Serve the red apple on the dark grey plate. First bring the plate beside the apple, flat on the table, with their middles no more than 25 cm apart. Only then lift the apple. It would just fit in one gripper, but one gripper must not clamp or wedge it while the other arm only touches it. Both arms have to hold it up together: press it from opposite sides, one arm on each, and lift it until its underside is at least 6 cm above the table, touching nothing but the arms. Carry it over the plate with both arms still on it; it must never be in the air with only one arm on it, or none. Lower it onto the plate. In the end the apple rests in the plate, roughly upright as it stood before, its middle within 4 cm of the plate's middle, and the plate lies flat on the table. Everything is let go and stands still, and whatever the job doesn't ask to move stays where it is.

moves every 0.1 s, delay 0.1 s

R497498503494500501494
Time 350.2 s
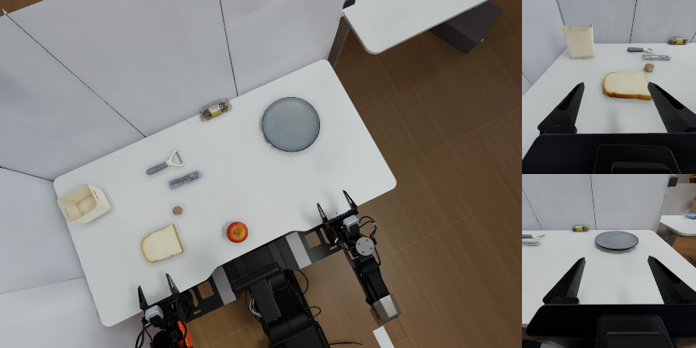C579 R560780286455497589589500545095 L411786215458508590590499543094

R494496506488499503494
R492494512483500505488
R490493515481500506491
R490495519480502506488
R490496520480502506492
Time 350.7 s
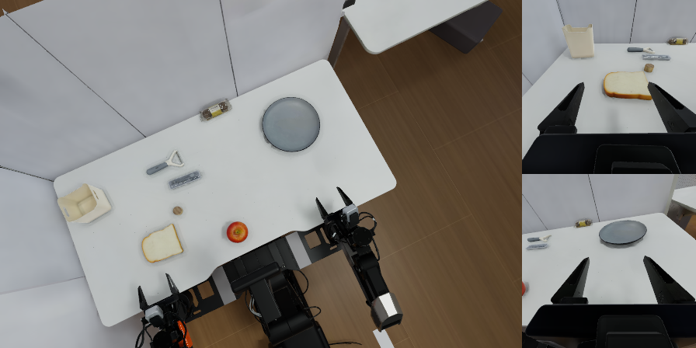C579 R556779290453514587588517545080 L411786215458508590590499543094

R494499524480504507488
R493500524480503507492
R493502525480503508489
R494503526481503508492
R497506529481504509489
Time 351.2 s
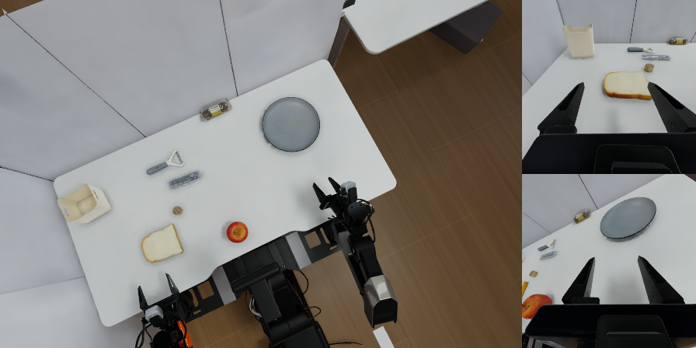C579 R552778301453536580585542532063 L411786215458508590590499543094

R498508530481505509492
R500510530482506509489
R499511530482505510493
R501514530482506510490
R503516530482506510493
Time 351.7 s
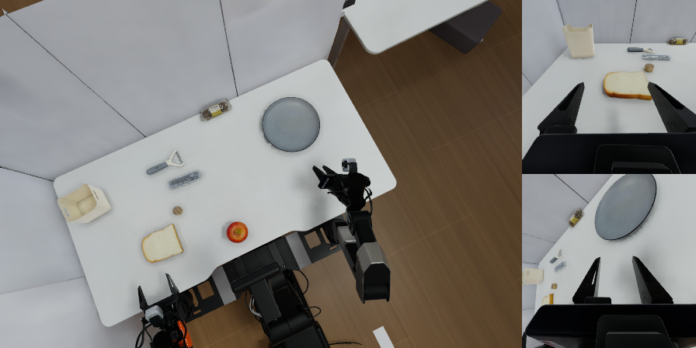C579 R551783314451551570578562509046 L411786215458508590590499543094

R504518529483506510490
R506519530483507510493
R507521529483507510490
R507522527484507510493
R505515517489505507500
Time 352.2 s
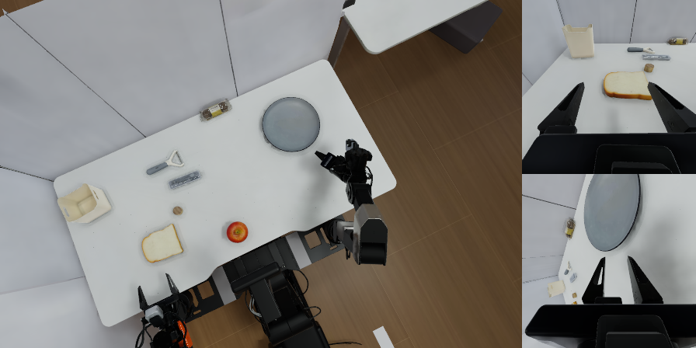C579 R552791327447561560565574482031 L411786215458508590590499543094

R505513513491504505493
R505512513492504506494
R505514513492504506500
R505514510492503505500
R503507507496502502500
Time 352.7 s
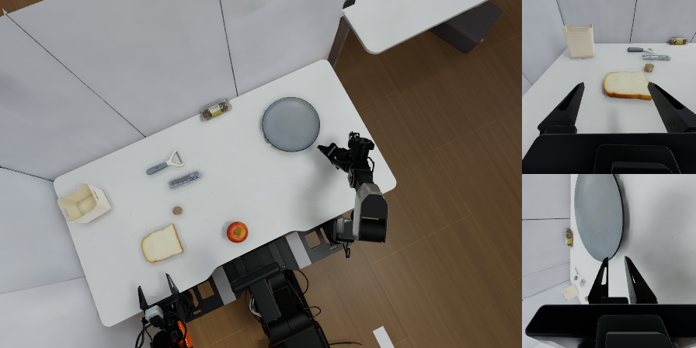C579 R554797333444563554555577467024 L411786215458508590590499543094

R503506506496502502500
R502506505496502502500
R503508506496502503500
R502508505496502503500
R502508506496502502500
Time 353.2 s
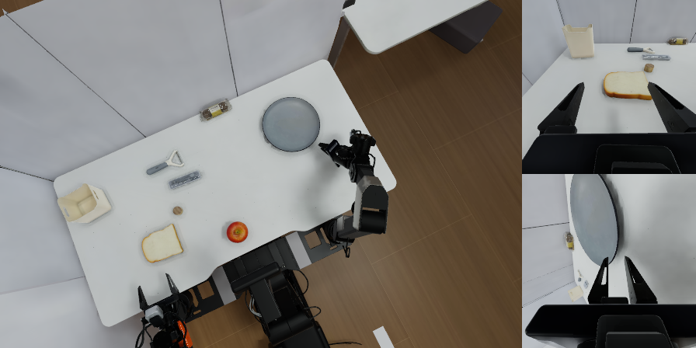C579 R556800335443564552551577461024 L411786215458508590590499543094

R502506505496502502500
R501504504498501501500
R501502502
hold
hold
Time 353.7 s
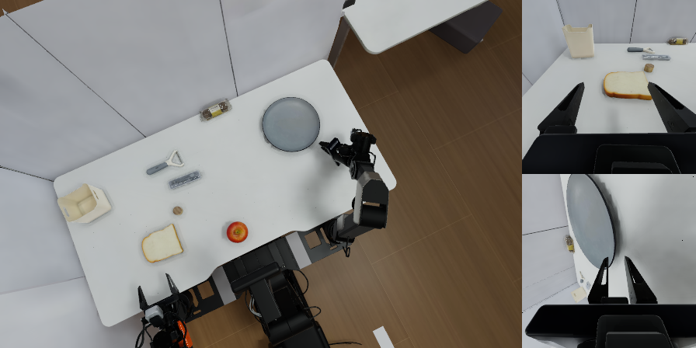C579 R556802337443564551549577458024 L411786215458508590590499543094

R494507504
R487513507
R484516506
R486517503
R489513504
R490512504
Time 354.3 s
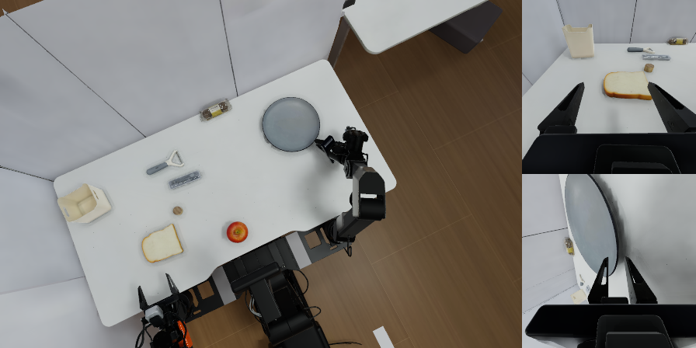C579 R552806341443563552548577459024 L411786215458508590590499543094

R491511504
R491512504
R494509502498500500477
R497505499498500500477
R499502498499500500489
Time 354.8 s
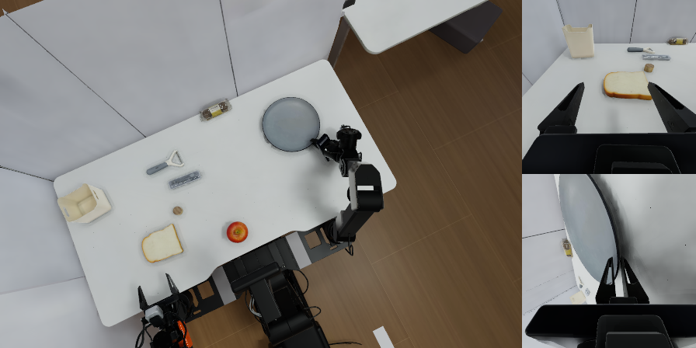C579 R549809343443564552548577458009 L411786215458508590590499543094

R499501499499500500494
R499501499499500500494
R499501499500500500494
R499490499
R499480499
R499469499
R499458504503499500494
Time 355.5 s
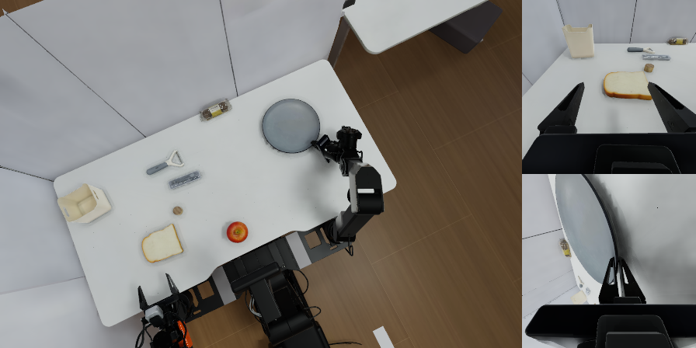C579 R549808341444567548548574453006 L411786215458508590590499543094

R498455508506499501495
R498459508506499501495
R499474506505499501495
R499484505504500501495
R499490505504500501495
